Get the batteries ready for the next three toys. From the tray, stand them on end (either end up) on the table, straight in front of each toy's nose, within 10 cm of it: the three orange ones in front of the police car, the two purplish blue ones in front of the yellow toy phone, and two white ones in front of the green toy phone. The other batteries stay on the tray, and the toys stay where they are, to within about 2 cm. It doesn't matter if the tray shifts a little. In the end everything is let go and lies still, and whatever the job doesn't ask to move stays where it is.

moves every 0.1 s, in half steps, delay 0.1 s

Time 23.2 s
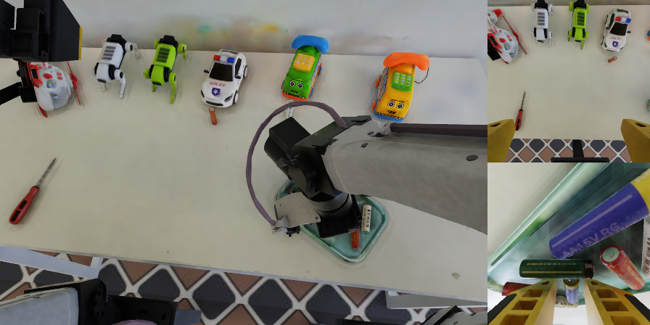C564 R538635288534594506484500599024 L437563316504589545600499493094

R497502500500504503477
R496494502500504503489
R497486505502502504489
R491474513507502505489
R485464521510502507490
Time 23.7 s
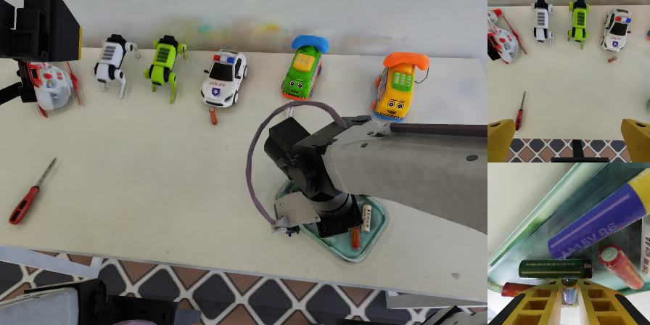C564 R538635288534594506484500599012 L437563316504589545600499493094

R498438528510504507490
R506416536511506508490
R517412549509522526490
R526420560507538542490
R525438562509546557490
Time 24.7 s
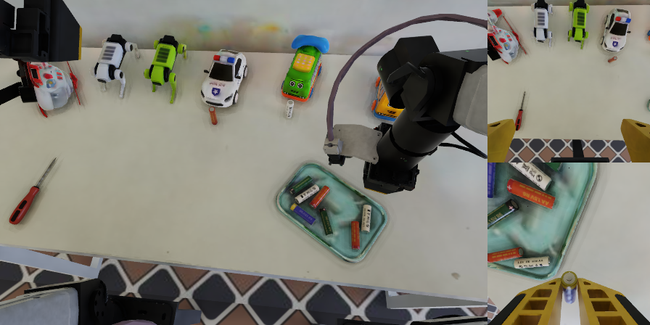C564 R551620303492599508539496592012 L437563316504589545600499493094

R510474548534554567490
R511476547535554566490
R513476548540554562490
R513474548544556560490
R512476542545556558490
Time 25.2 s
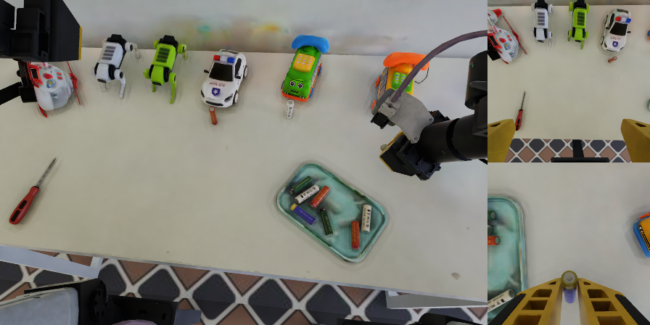C564 R558620314470586541570491571012 L437563316504589545600499493094

R513478538546556556490
R510494531544556553490
R506510526539558552490
R513514531540558547490
R524522539538560544490
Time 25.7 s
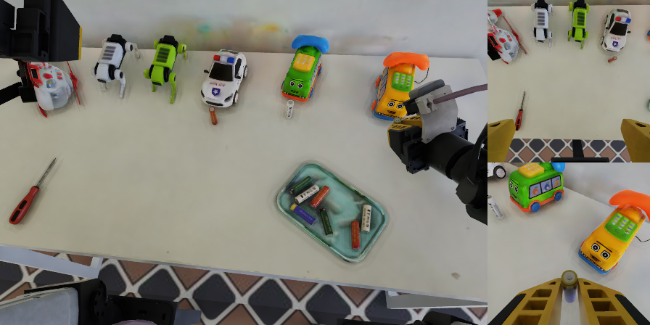C564 R563617326475548584592486535012 L437563316504589545600499493094

R522546525516546536490
R519572511497530529490
R510562500489516519490
R498540499493506510490
R497512500
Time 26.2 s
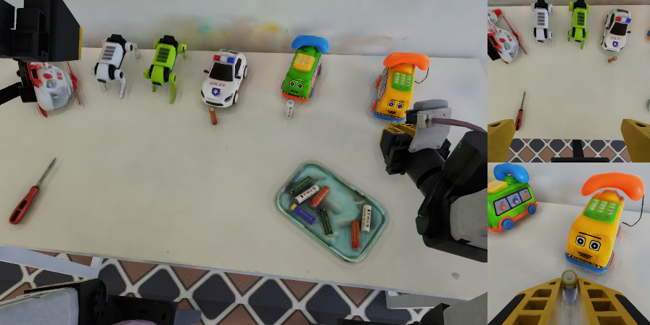C564 R565627330487535593599499514012 L437563316504589545600499493094

hold
hold
R500496503
R500496503
R500498503
hold
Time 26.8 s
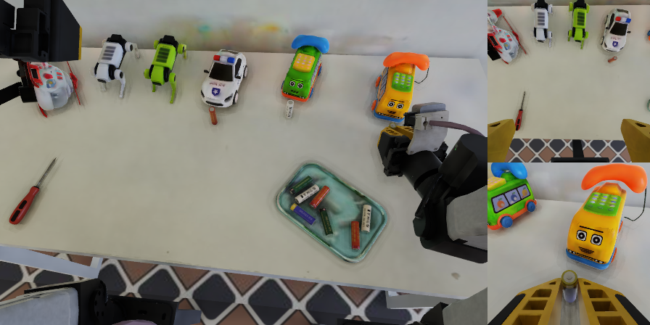C564 R565628330487535593599500513012 L437563316504589545600499493094

hold
hold
R500504503
R500508503
R500508503500500500518
R500504503500500500518
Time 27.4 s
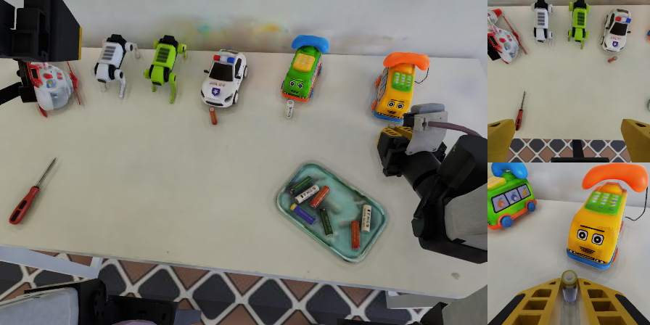C564 R564628330487535593599500514014 L437563316504589545600499493094

R500502503500500500513
hold
R514482488503504500500
R525466471504506498500
R509452445486508495500
R491442433469508493500
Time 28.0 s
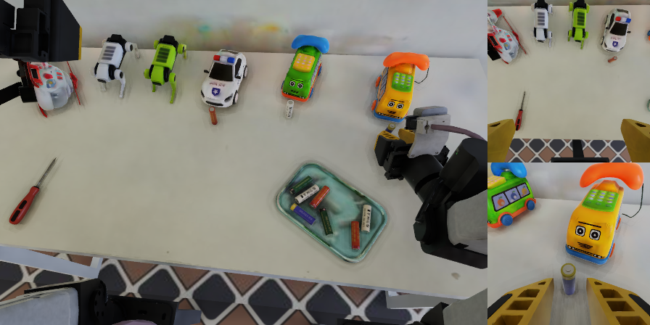C564 R565628325489542590599504511029 L437563316504589545600499493094

R485420445461512485500
R488410468459516481500
R497418481454520482500
R500426478450526485500
R498454467440528488494
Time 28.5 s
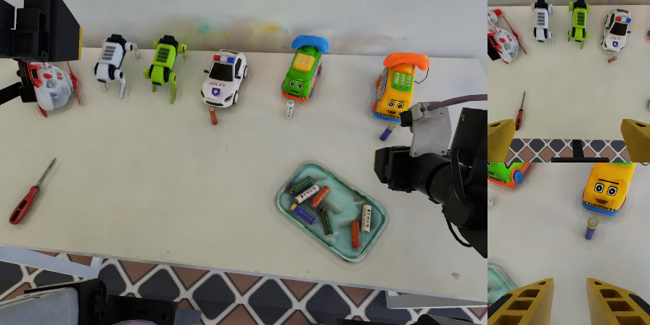C564 R558620311493576564600504506029 L437563316504589545600499493094

R494470464435530491494
R490478469433530497500
R485482470436530501500
R484482474438530505500
R484486477437532510500
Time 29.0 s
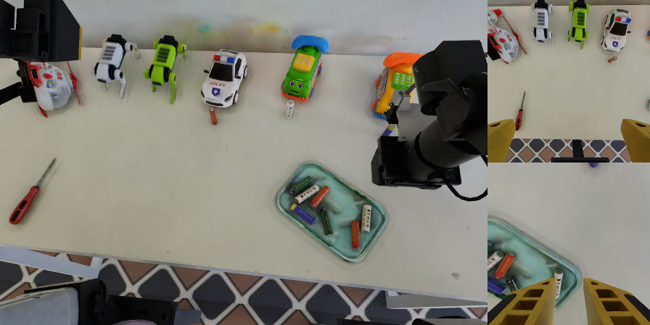C564 R554617300501599512600500491023 L437563316504589545600499493094

R479496478438528513500
R469504478440526516500
R472530478460518516500
R475550480479512512500
R481536485493508507500
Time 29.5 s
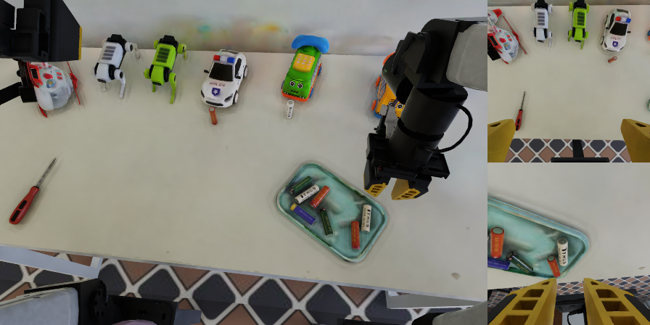C564 R551622294496595470597497477023 L437563316504589545600499493094

R488518482493504507500
R492504487495504507500
R492502490497502505500
R494502491
R494502491
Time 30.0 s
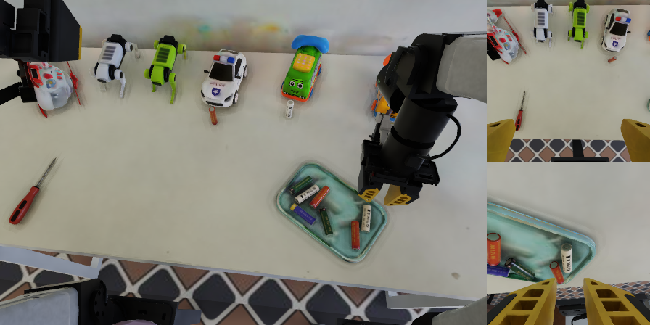C564 R550624293494595468597498476023 L437563316504589545600499493094

R495502494
R496500495
hold
hold
hold
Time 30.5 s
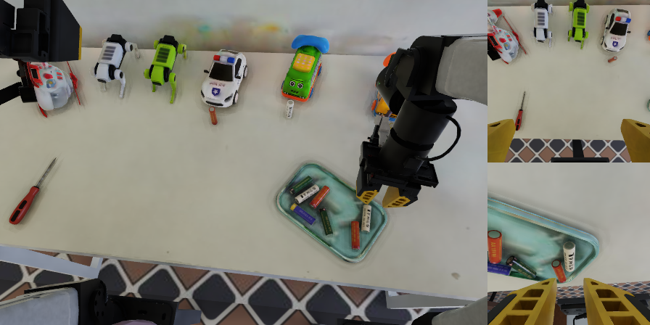C564 R549624292493594467597499475023 L437563316504589545600499493094

hold
R499518494
R497538491
R497544491
R496540492
R495532497
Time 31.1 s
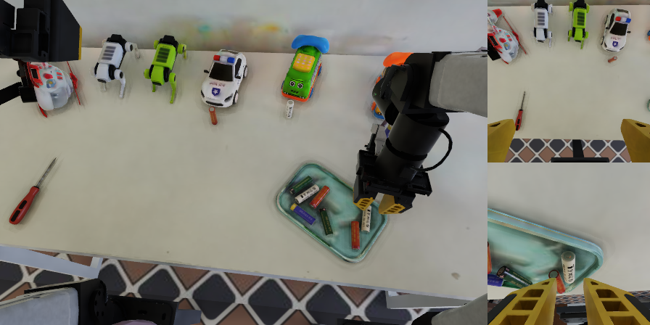C564 R549630291492594467597499475023 L437563316504589545600499493094

R497528498
R497520500
R497516500
R499510502
R497506500
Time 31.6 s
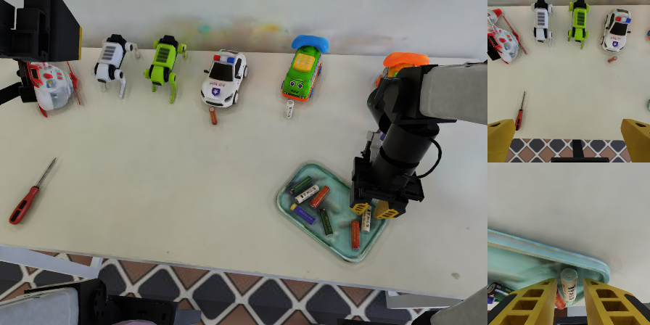C564 R549635290492594467597499475023 L437563316504589545600499493094

hold
hold
hold
hold
hold
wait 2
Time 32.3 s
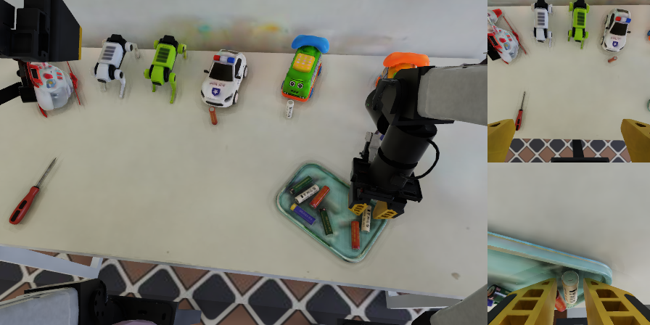C564 R548635290492594467597499475023 L437563316504589545600499493094

hold
hold
R502500501500500500477
R502500501500500500477
R500492503502500501489
R501486506503500500489
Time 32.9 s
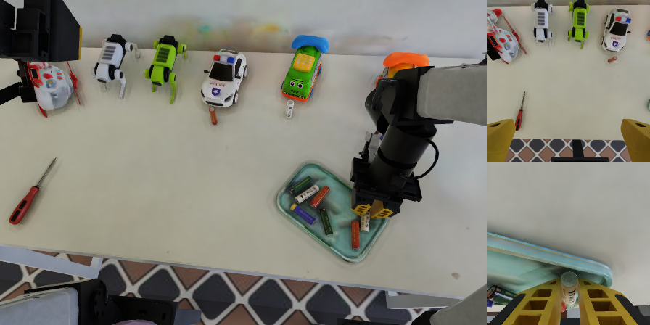C564 R548635290492594467597499475012 L437563316504589545600499493094

R501474513507500500489
R500464522510500500490
R495438528512500501490
R491418538514500500490
R475410563538494495490
R460414585560490491490
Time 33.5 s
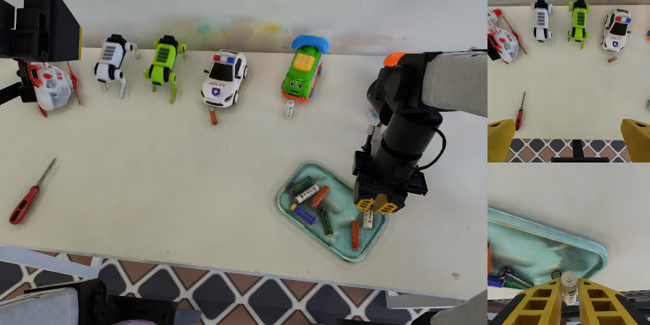C564 R547628292493594467597499476012 L437563316504589545600499493094

R454432583574486485490
R460450575577486483490
R465464564576488482490
R468472560571488482490
R466474569575490484490
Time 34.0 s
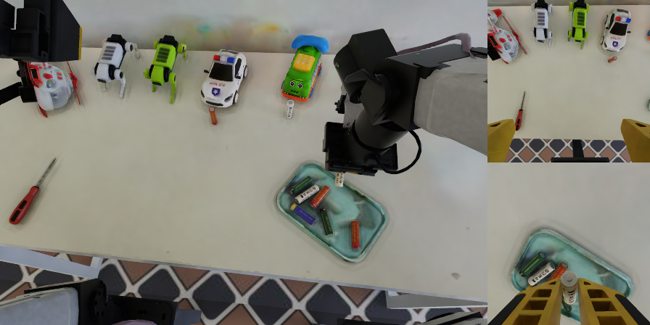C564 R534620308497598518599505490012 L437563316504589545600499493094

R467474575576490485490
R471488570574492485490
R475502568569490485490
R478506560569490485490
R480514557569488485490
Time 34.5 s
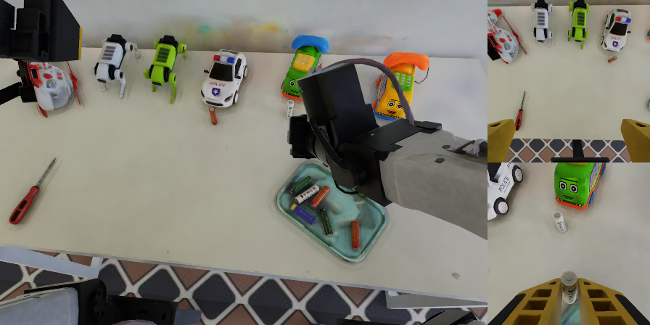C564 R520617328490567574599509505012 L437563316504589545600499493094

R475514560568488489490
R469512569567488491490
R483540542537492485490
R499572512508496479490
R506556499497500483490
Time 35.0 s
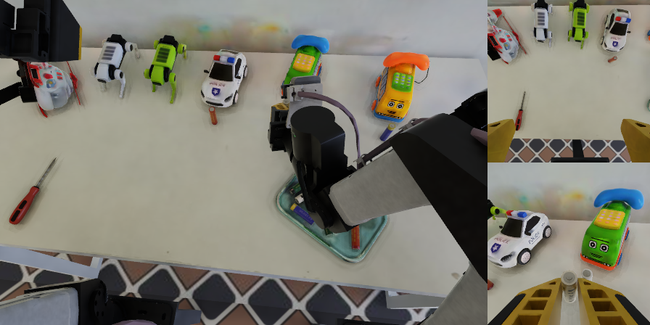C564 R513623339483533593599506516012 L437563316504589545600499493094

R507532500500502490490
R506510502503502492490
R506500502502502494490
R506496502502502494490
R505494503503502495490
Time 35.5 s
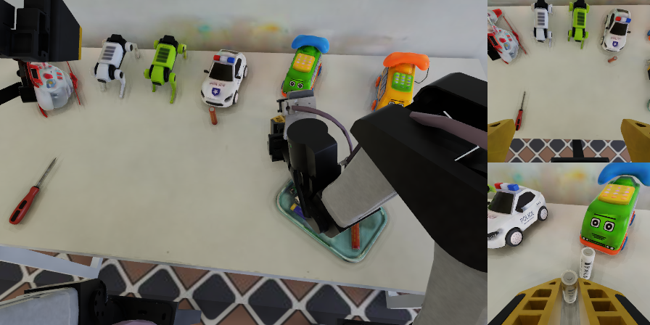C564 R513628338483535592599503517012 L437563316504589545600499493094

R505494503503502495490
R506494502503502495490
R506494502
R505494503
R505494503
R503494502
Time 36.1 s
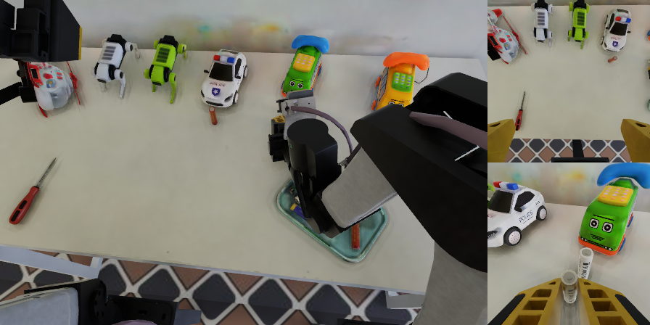C564 R514628338484535592599501516012 L437563316504589545600499493094

R500496503
R500496503
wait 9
R499502502
R499506502
R499508502500500500518
R500512500498500499518
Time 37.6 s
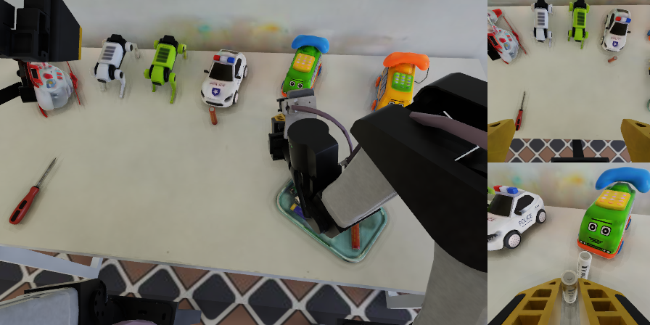C564 R514627339485533593599501516014 L437563316504589545600499493094

R500512500497500500513
R500512500
R505494486499502502500
R509476470500504503500
R525460437483508500500
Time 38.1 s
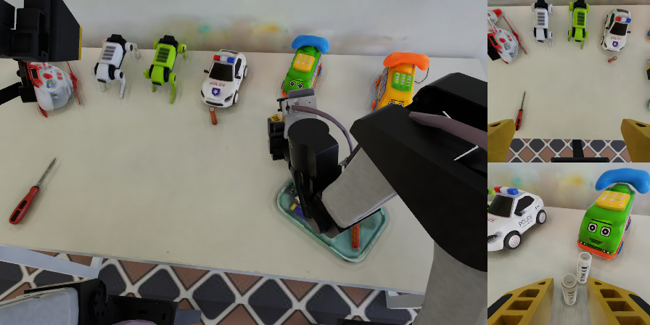C564 R514627337485533593599500516029 L437563316504589545600499493094

R533448414465510498500
R542428422456516504500
R545422439453522508500
R542434444446524511500
R534436444445524515500
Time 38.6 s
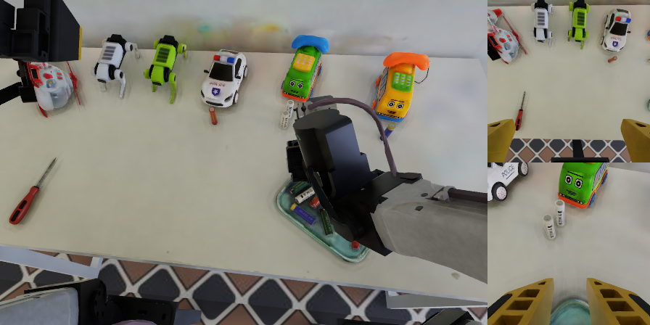C564 R524622319497568573599494510029 L437563316504589545600499493094

R533458435438522515494
R530476429433522516494
R526484431431520518500
R523490433429520518500
R522496437426524526500
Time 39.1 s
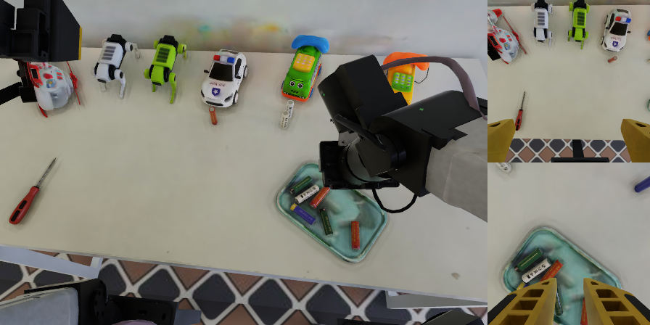C564 R537616299507597522600494495023 L437563316504589545600499493094

R521500442423530534500
R519506445427522527500
R515514444430510520500
R496536451454496514500
R485554458476490513500
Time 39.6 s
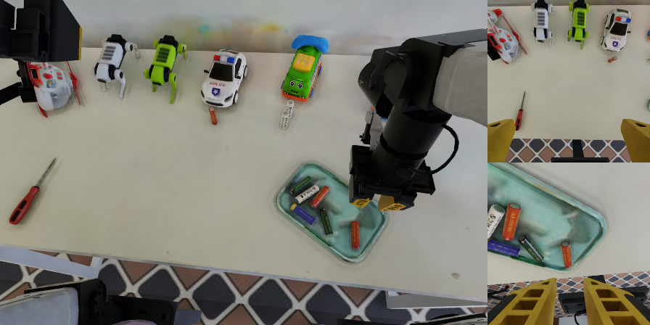C564 R544619287499596471598495481023 L437563316504589545600499493094

R484540467489492509500
R489524470488494506500
R488510482491496506500
R490508483494496505500
R491508484494498505500
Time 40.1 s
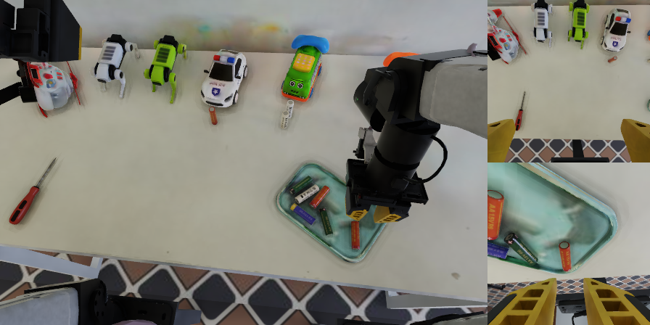C564 R544623285498595469599497484023 L437563316504589545600499493094

R491506484492498504500
R492504490495498504500
R494502491
R497502493
hold
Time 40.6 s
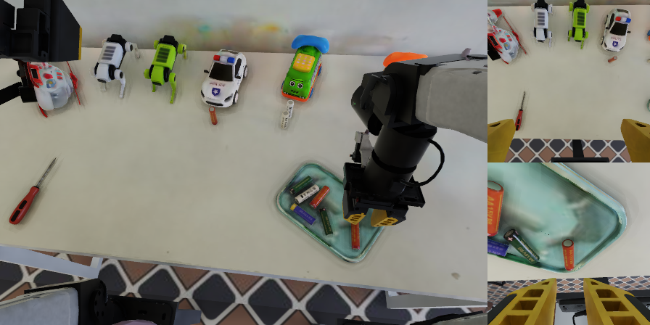C564 R543624283496594467599499485023 L437563316504589545600499493094

hold
hold
R498518499
R497536498500502500500
R498544496
R499540494
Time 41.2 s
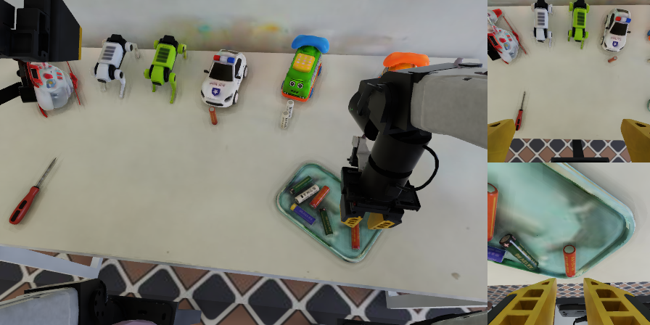C564 R542628283496594467599499485023 L437563316504589545600499493094

R500532497
R500526500
R500518500
R500514500
R499508502
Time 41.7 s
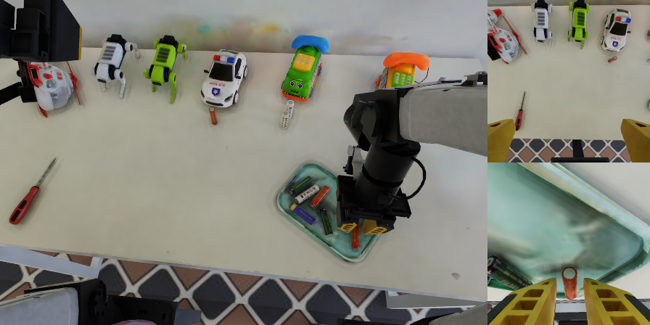C564 R542634282496594467599499485023 L437563316504589545600499493094

R499506502
hold
hold
hold
hold
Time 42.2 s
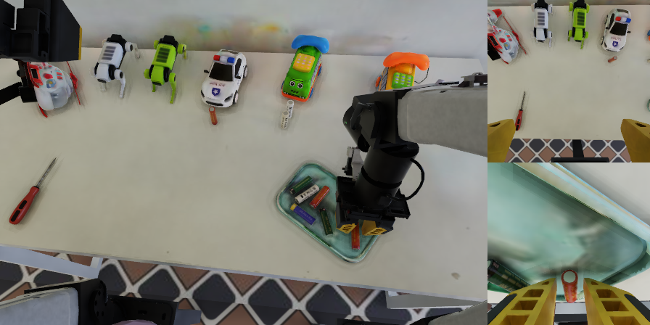C564 R542635282496594466599499485023 L437563316504589545600499493094

hold
hold
hold
R500500500500500500491
R500502500500500500491
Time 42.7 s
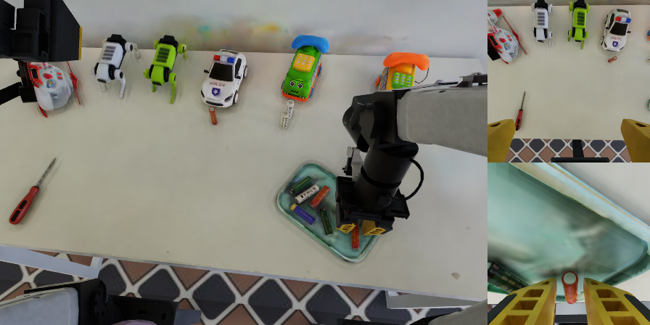C564 R542635282496594466599499485019 L437563316504589545600499493094

hold
R500504500
hold
hold
R500500500500500500486
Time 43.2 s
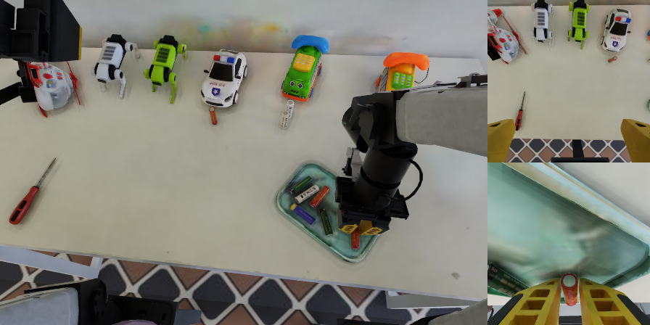C564 R542635282496594466599499485015 L437563316504589545600499493094

R500500500500500500486
R500494503501500498489
R501488506503500500489
R499476516507500500489
R498466523512498501490
R491444528512498501490
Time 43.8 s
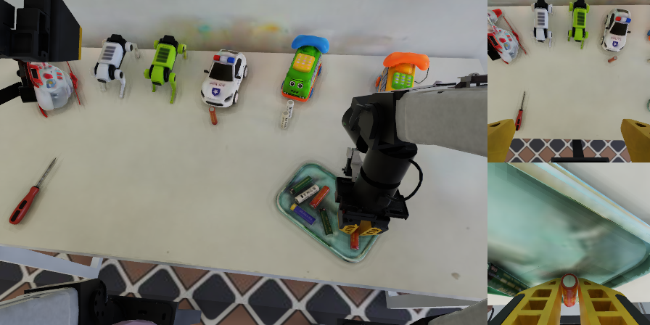C564 R542635282496594465599499485013 L437563316504589545600499493094

R482424536513500502490
R453418560532496500490
R427418583550492498490
R417434581562488495490
R421450574571488493490
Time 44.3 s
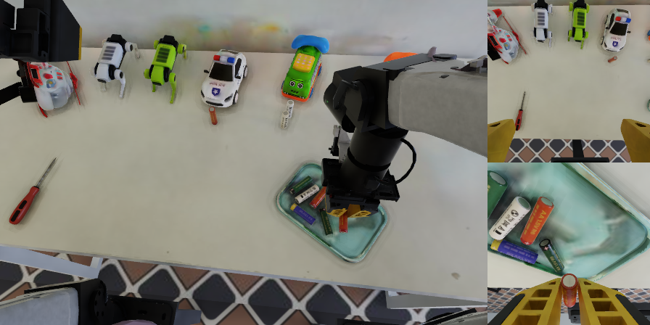C564 R533624289497598479600501491013 L437563316504589545600499493094

R424458574573490493490
R426462575573492493490
R427478576570494490490
R431488578567494488490
R431490581567494491490
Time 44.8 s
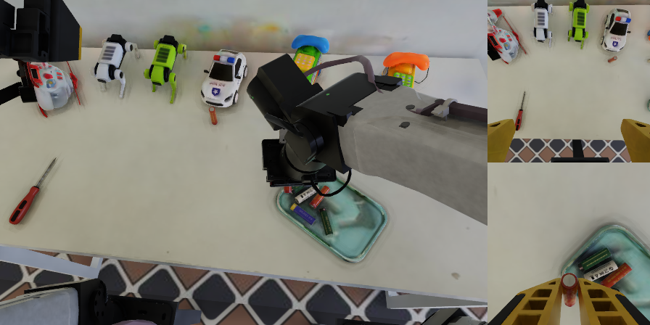C564 R507619306492594533600506508013 L437563316504589545600499493094

R433496582567494491490
R438498579569494492490
R441498578571492493490
R448504571571492493490
R453510567571490493490
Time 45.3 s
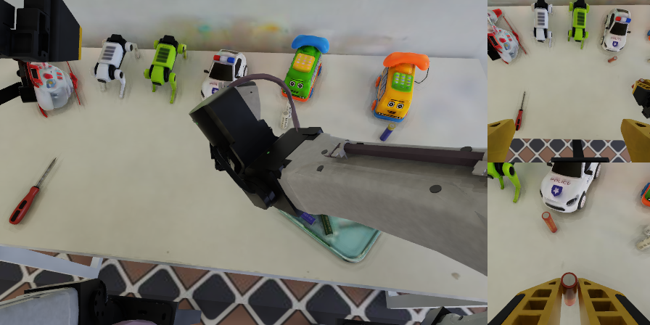C564 R487618322479567571598511518013 L437563316504589545600499493094

R443496575568492496490
R428478586566494500490
R453508560541498490490
R478532536519502484490
R503542509505502482490
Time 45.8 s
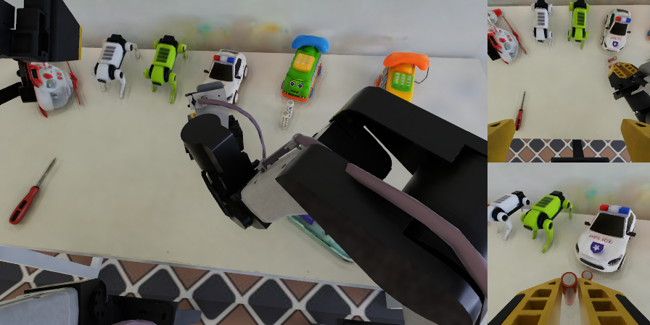C564 R473623335470533589595506530013 L437563316504589545600499493094

R510534502502502487490
R508510503503502492490
R507502505503502495490
R507498505503504495490
R507498505503504495490
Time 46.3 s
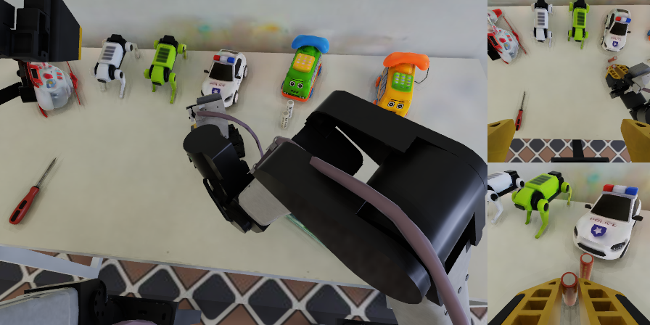C564 R474627335471535589595503530013 L437563316504589545600499493094

R507498505503504495490
R507498505503504495490
R507498505
R505498503
R502496504
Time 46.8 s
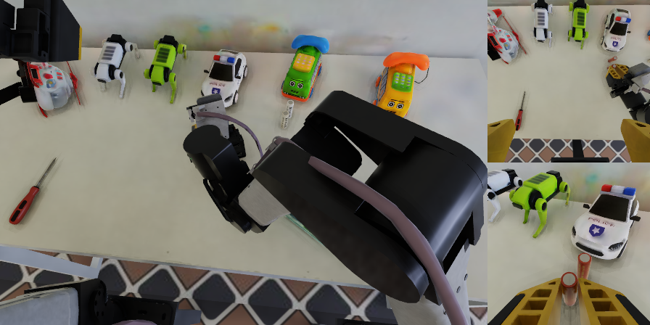C564 R474627335472534590596501529013 L437563316504589545600499493094

R500496503
hold
hold
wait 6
R497502500
R499508502
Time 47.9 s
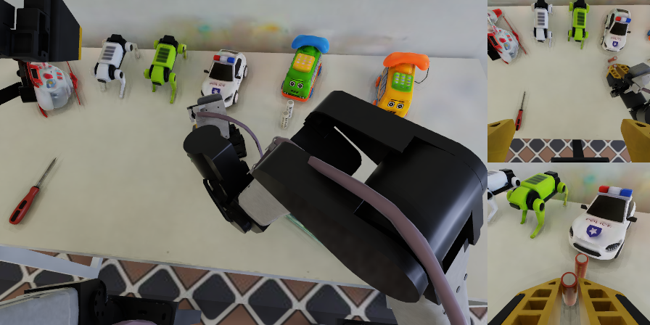C564 R475627336473534590596500528013 L437563316504589545600499493094

R499510502499498502522
R499508502500498500522
R497502500500498500516
hold
R505482486499500502500
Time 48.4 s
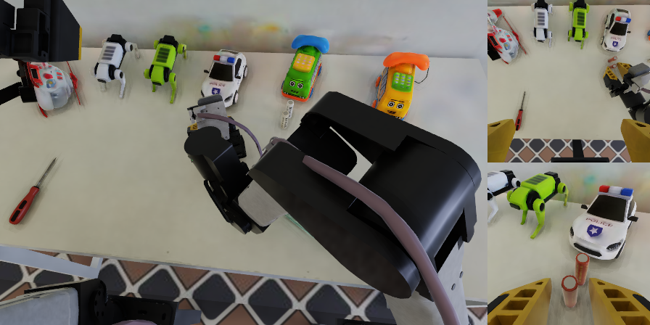C564 R475628336473533590596501528033 L437563316504589545600499493094

R512462472500502503500
R540448450486512500500
R565434438471524497500
R583418458461542504500
R590412480456554513500
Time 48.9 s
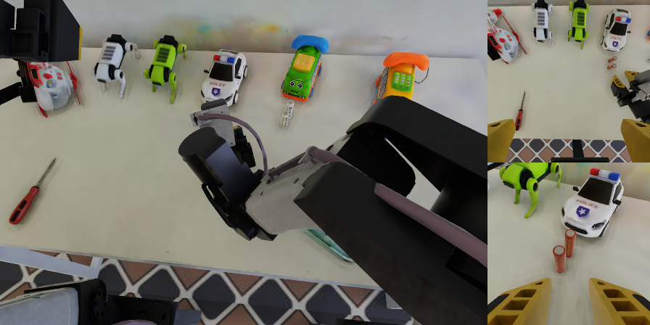C564 R484625325485554583597492523033 L437563316504589545600499493094

R585424486452560523500
R579430484452562530500
R578446476450562533500
R572458470448560537500
R572466467445558540500
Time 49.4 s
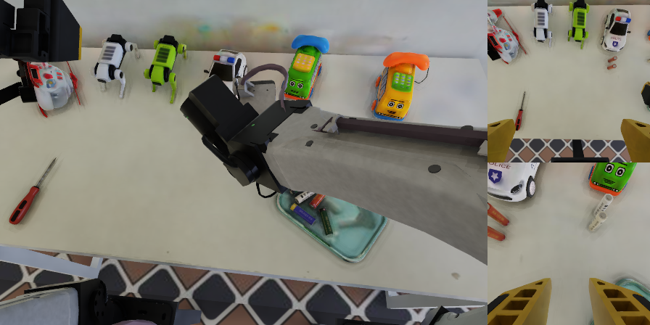C564 R503618318512582556599491492033 L437563316504589545600499493094

R568472465444556542500
R562484463441556542500
R556494461439554543500
R556498466436558553500
R555504470435562562500
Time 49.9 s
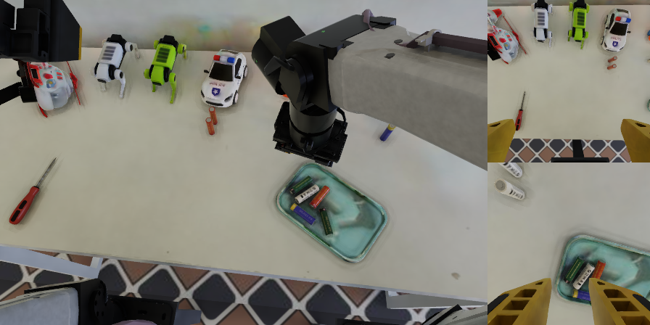C564 R522615311510599512590496457033 L437563316504589545600499493094

R552512463440556558500
R545518456446546550500
R511534456465520536500
R483548461482500526500
R475538466489492516500
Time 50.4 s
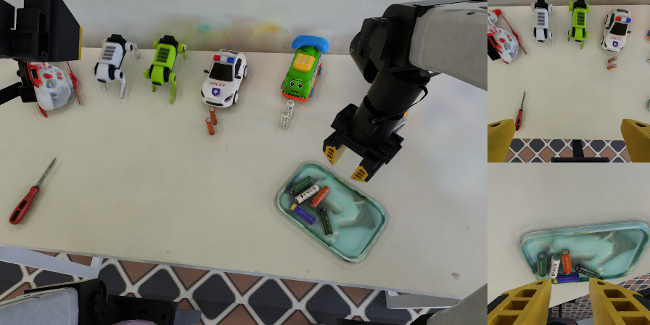C564 R536621306484596479572497431033 L437563316504589545600499493094

R481520472490494510500
R488508482494496508500
R491504484495498507500
R493504483494500505500
R493504483494500505500
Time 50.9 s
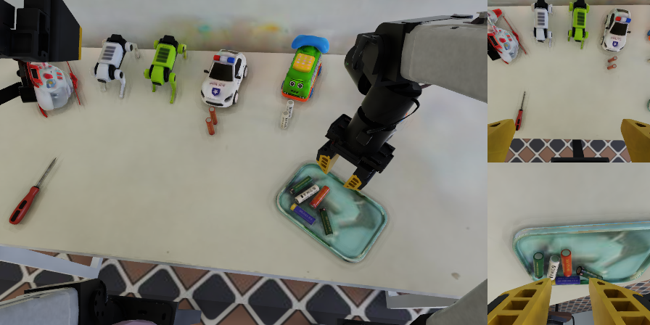C564 R534624303480595476574499433033 L437563316504589545600499493094

R494502488
R496500492
R498500496
hold
hold
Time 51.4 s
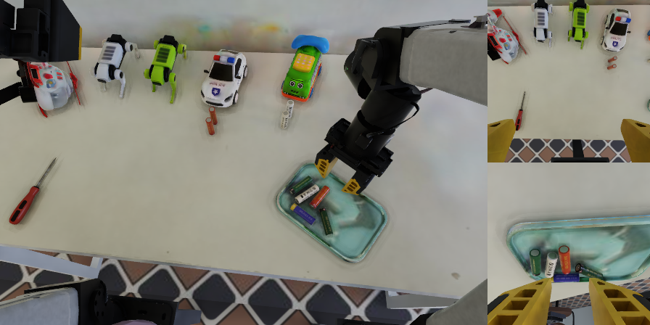C564 R533624302478594474574499433033 L437563316504589545600499493094

hold
R498514496
R493530493
R491536491
R494534491
R499528494497504498500
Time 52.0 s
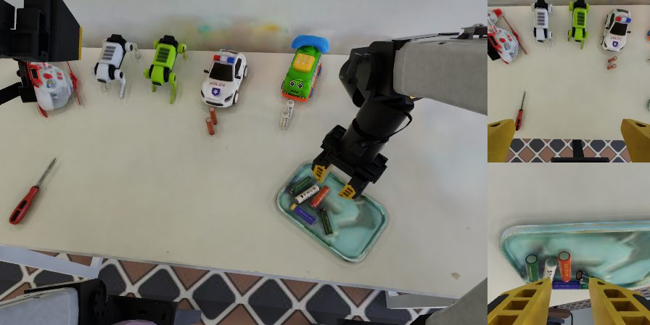C564 R532629301478594475575500434033 L437563316504589545600499493094

R501524496497506498500
R501518498
R501516498497504498500
R501510498
R500508500
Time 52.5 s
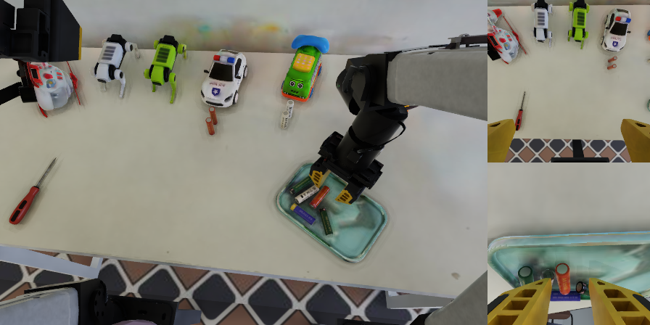C564 R532632300478594475575500434033 L437563316504589545600499493094

R500506500
R500506500
R502504501
R502504501
hold
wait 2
